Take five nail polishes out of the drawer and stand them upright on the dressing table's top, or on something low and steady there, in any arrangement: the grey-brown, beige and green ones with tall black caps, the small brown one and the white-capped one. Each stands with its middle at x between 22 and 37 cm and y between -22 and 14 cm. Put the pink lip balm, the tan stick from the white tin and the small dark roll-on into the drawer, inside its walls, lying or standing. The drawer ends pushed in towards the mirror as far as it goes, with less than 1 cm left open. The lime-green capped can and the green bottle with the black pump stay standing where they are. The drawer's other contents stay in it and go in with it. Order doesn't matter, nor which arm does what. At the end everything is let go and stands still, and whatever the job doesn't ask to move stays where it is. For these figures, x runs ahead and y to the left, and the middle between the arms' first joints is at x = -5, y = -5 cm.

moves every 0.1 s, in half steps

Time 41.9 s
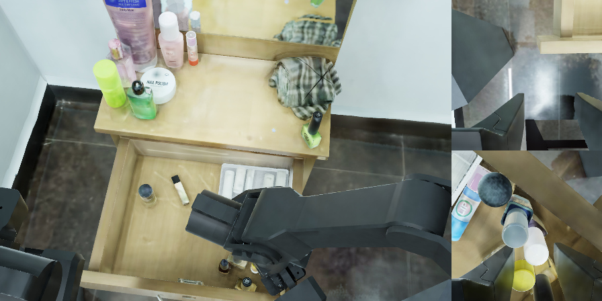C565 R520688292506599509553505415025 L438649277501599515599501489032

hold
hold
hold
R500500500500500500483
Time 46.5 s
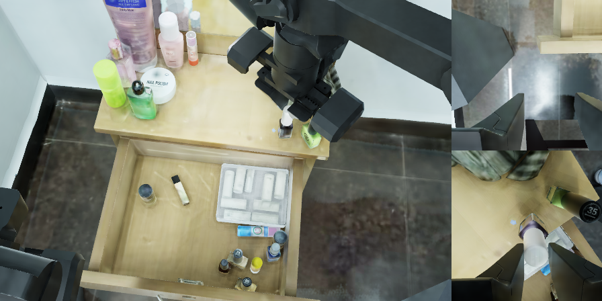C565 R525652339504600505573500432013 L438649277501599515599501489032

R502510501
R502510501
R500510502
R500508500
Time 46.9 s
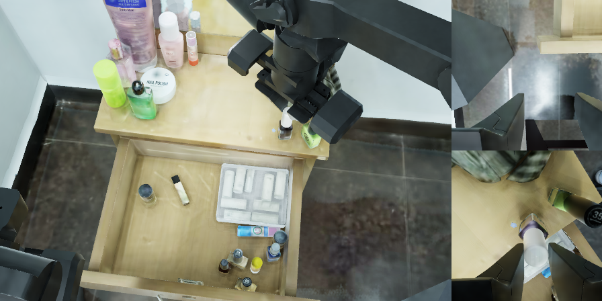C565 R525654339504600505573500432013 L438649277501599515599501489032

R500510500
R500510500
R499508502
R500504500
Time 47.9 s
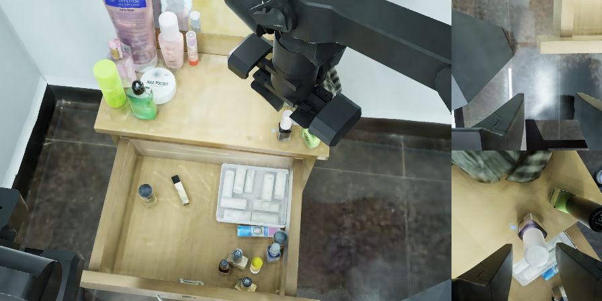C565 R525655339504600505573501432024 L438649277501599515599501489032

R502462500
R500444498
R500440498
R498460500
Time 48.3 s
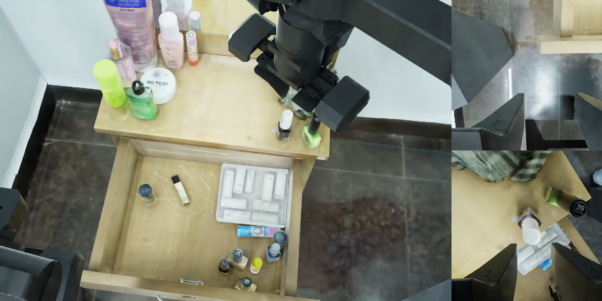C565 R525645339504600505573500432022 L438649277501599515599501489032

R502486500
hold
hold
hold
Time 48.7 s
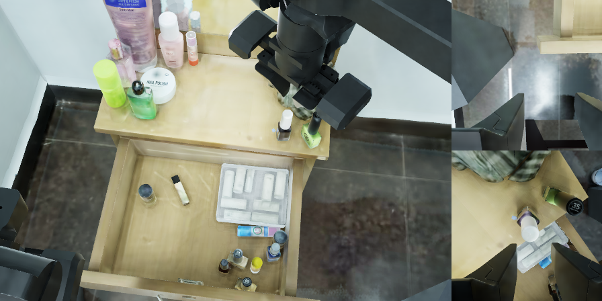C565 R525644339504600505573500432022 L438649277501599515599501489032

hold
R497502503502498500500
R490506511506494501500
R482512519511486504500
R476518528515478505500
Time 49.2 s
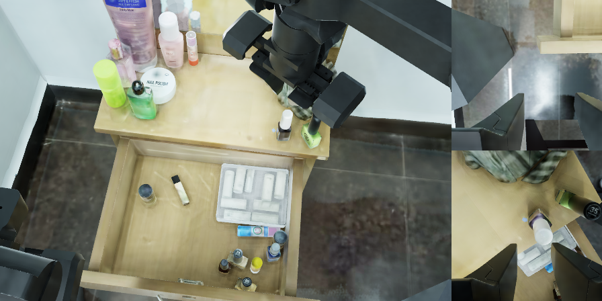C565 R523646342502599510577505437022 L438649277501599515599501489032

R468522537519472504500
R461520544524466505500
R456524550528462504500
R453524552532460503500
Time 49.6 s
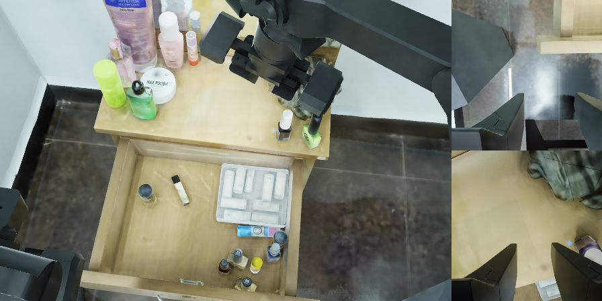C565 R514650351494596526590516459022 L438649277501599515599501489032

R450520551535458502500
R448516549539458499500
R448512549541460498500
R450508547542460496500
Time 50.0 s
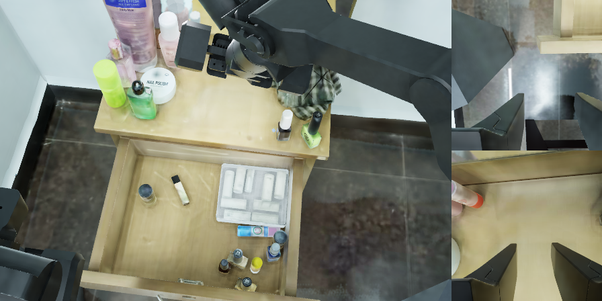C565 R503654361483587547597523493022 L438649277501599515599501489032

R454504542542462494500
R457498537541466492500
R460494530541468490500
R463492525539472491500
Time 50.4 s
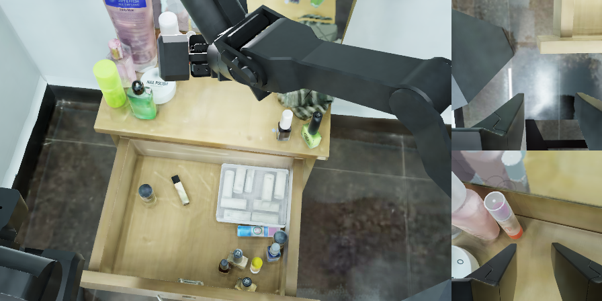C565 R494653368473572563596516523022 L438649277501599515599501489032

R470490520537476491500
R475488516535480492500
R480490511529484491500
R486490510523490492500
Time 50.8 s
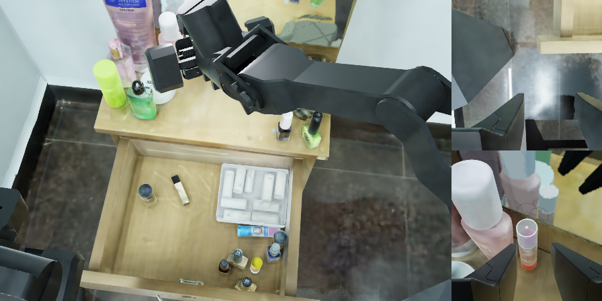C565 R489651371467559574592504538022 L438649277501599515599501489032

R491492506517492494500
R495496503512496497500
hold
hold
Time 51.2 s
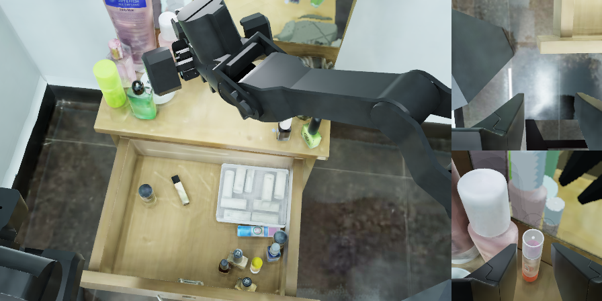C565 R487650371466555576591500541022 L438649277501599515599501489032

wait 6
R499502502
R495504505
R496506507
R498506507
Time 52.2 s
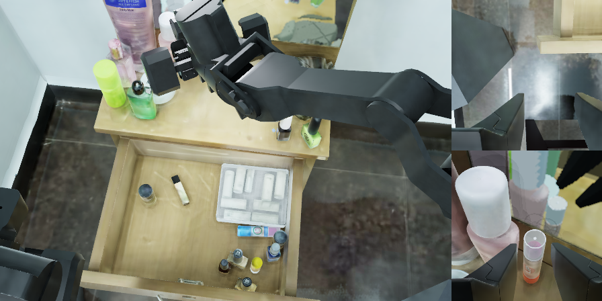C565 R487651372466555576591500541022 L438649277501599515599501489032

R498504507
R496504507
R496506507
R497504505
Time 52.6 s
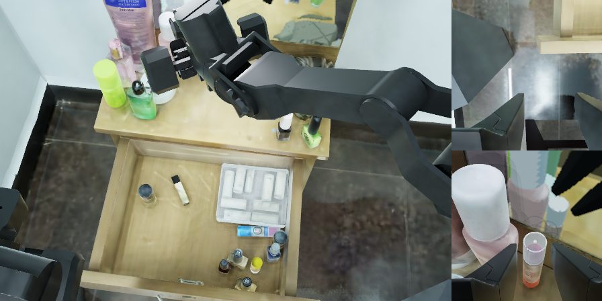C565 R486652373466555576591500541022 L438649277501599515599501489032

R497504505
R498502507
R498506507
R498506507
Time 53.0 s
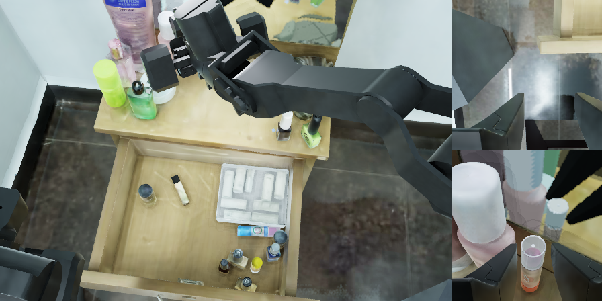C565 R486653375466555577592500540022 L438649277501599515599501489032

R496504509
R497502505
hold
hold
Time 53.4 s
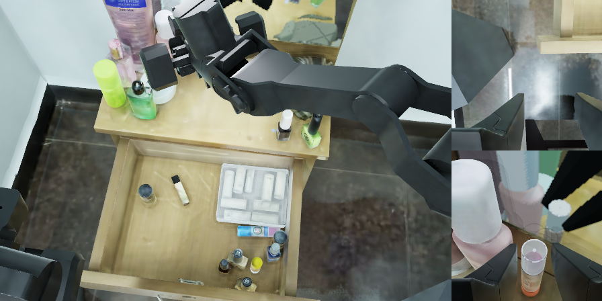C565 R486653375466555577591500540022 L438649277501599515599501489032

hold
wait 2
R500502500498500499487
R500500500498500500487
R500500500500500500494
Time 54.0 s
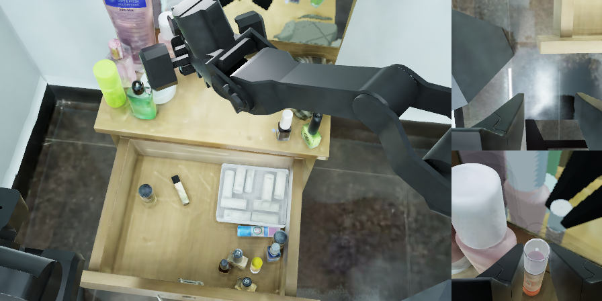C565 R486653375466555576591500541013 L438649277501599515599501489032

hold
hold
hold
R501482487500500500505
R502466475
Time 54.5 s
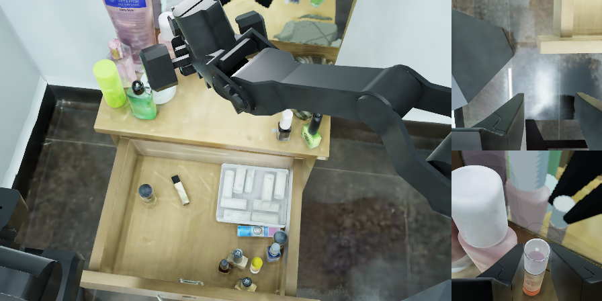C565 R486652374466555576591500541013 L438649277501599515599501489032

R508456447489502496500
R511452427480506494500
R513452415473506492500
R513452415471506492500
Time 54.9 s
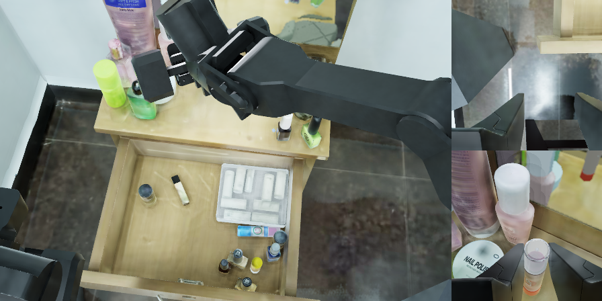C565 R487642360471567569592501538013 L438649277501599515599501489032

R513450419473506492500
R512452421478506493500
R507472453489504496500
R503490485
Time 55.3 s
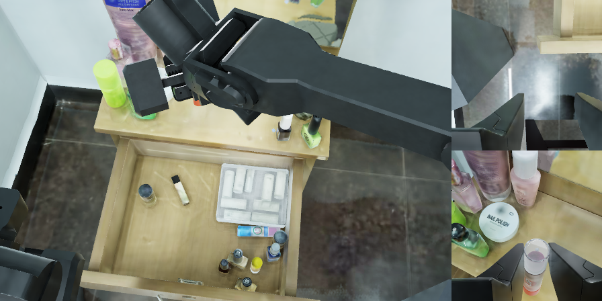C565 R489634347475575561594503535013 L438649277501599515599501489032

R503502503
hold
hold
hold
R492514494494500499500
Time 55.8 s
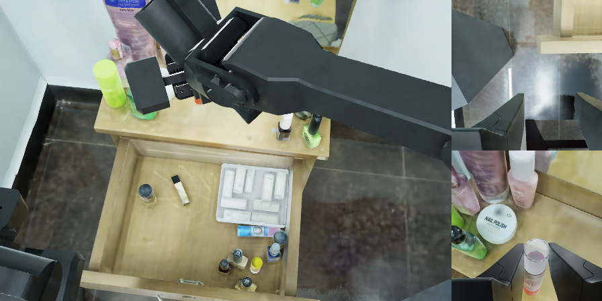C565 R489635348476576561594502534013 L438649277501599515599501489032

R474552477481500498500
R451600452466500496500
R441642424451502493500
R446668402443506487500
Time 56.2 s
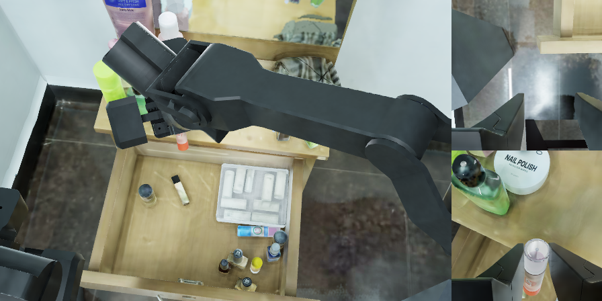C565 R481657337480589540595507531013 L438649277501599515599501489032

R457674387440510481500
R474666381443514479500
R489642387451516477500
R501610409462516480500
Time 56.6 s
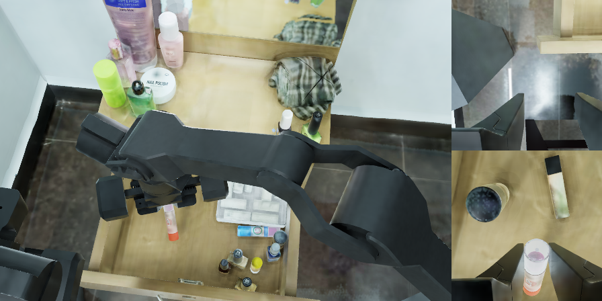C565 R477688314497600507598502520013 L438649277501599515599501489032

R503566444478512487500
R501526477490506494500
R499504496
hold
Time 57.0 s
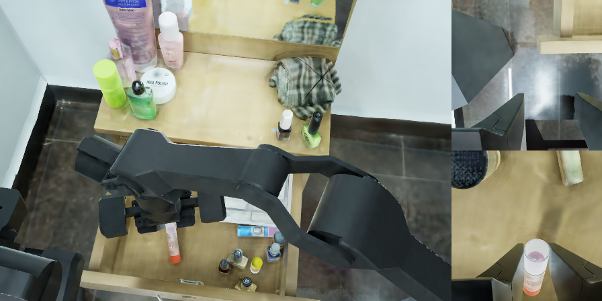C565 R478694309502600501599498515013 L438649277501599515599501489032

hold
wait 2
R500498500500500500514
R500498500500500500513
R508472492498502500509
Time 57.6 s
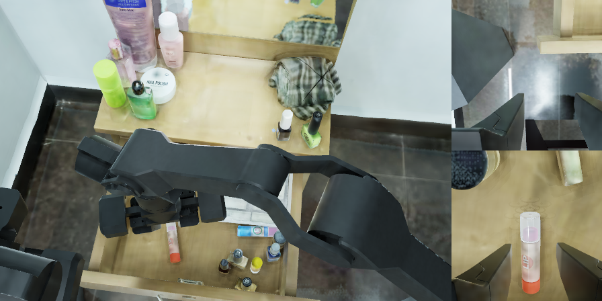C565 R478693309501600500599499515027 L438649277501599515599501489032

R519446483496504501500
R541438465488510501500
R562444450480516501500
R569450444478520501500
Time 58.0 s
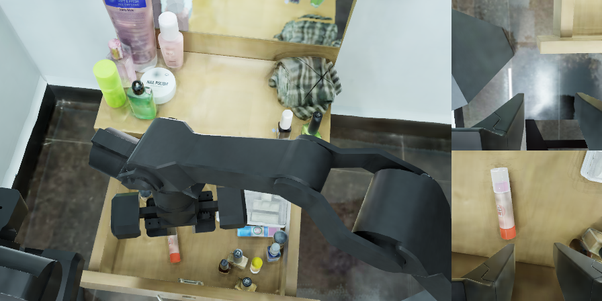C565 R487682302501600491600500508025 L438649277501599515599501489032

R567450445480518501500
R540470468489510498500
R514490488
hold
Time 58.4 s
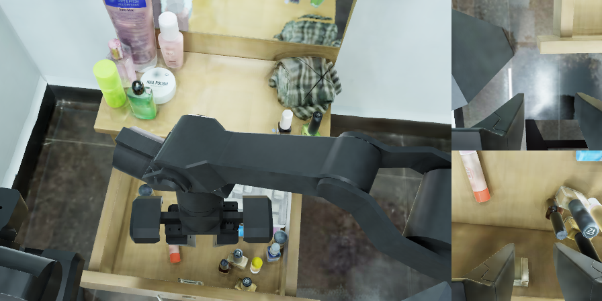C565 R493676296500599484600500501025 L438649277501599515599501489032

hold
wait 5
R507504494498502500500
R522512480494506501500
R543520463488510501500
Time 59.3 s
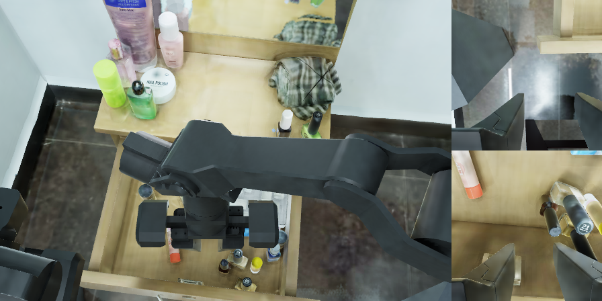C565 R496678294499598482600500499025 L438649277501599515599501489032

R558526451484514502500
R563526446484514500500
R558522451485512499500
R538514468492508500500
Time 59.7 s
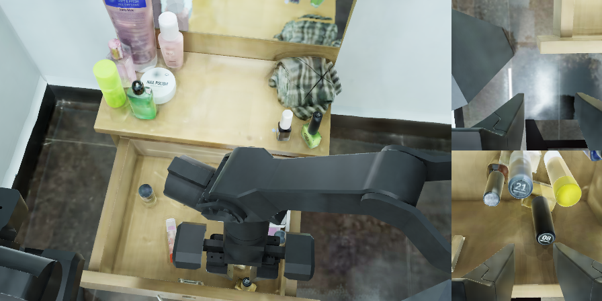C565 R508682284497596473599500490025 L438649277501599515599501489032

R517506486
R503500497
hold
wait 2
R500516500
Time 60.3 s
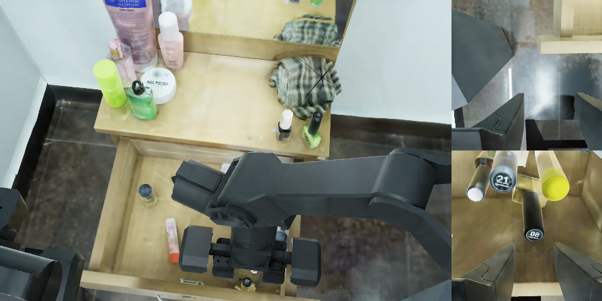C565 R509683283497596472599500488025 L438649277501599515599501489032

R501544506
R501550506
R503528503
R500506500
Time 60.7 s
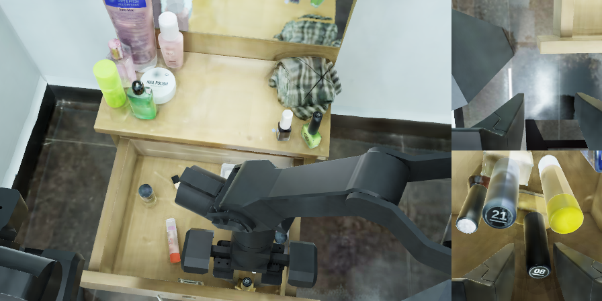C565 R509690284496596473599501488025 L438649277501599515599501489032

hold
hold
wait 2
R500500500500500500483
R500500500500500500484
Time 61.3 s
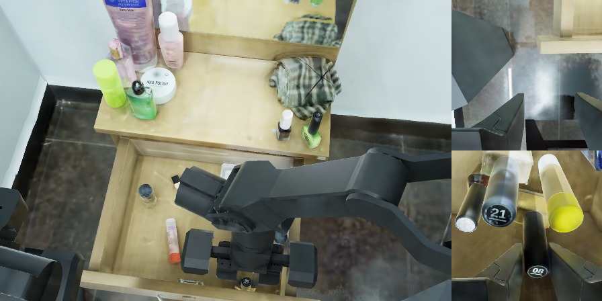C565 R509690284496596472599500488014 L438649277501599515599501489032

R500500500500500500493
hold
hold
hold
R502472500500500500504
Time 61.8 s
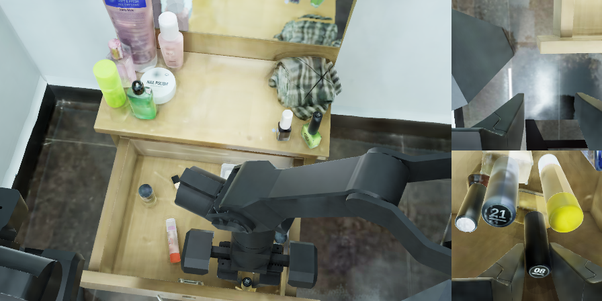C565 R509689284496596472599500488013 L438649277501599515599501489032

R502446500
R500412500
R500394498
R501388514500504500500
